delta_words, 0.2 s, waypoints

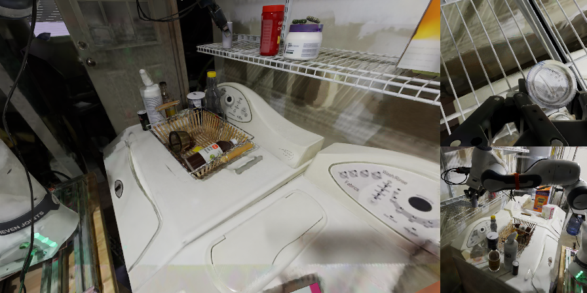R 22 73 850, 49 86 11, 19 1 -98, 42. Camera 437, -3 60 80, 100 4 0

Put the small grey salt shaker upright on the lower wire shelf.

R right 5 down 4 away 2 tipleft 1 close 41
